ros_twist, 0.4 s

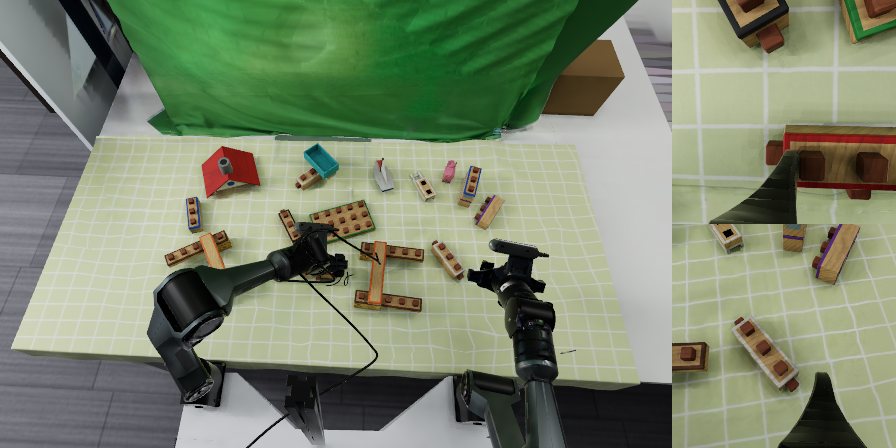R 243 -332 168, 66 -10 -75, -13 -99 2, 44. L 271 60 46, 25 1 -97, 0 -100 0, 78. Camera -83 -6 977, 45 3 -89, 5 -100 0

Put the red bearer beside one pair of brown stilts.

right_twist: {linear: {x: 0.000, y: 0.000, z: 0.000}, angular: {x: 0.00, y: 0.00, z: 0.00}}
right_gripper: {position: 0.046}
left_twist: {linear: {x: 0.000, y: 0.001, z: 0.009}, angular: {x: 0.01, y: 0.00, z: 0.00}}
left_gripper: {position: 0.037}
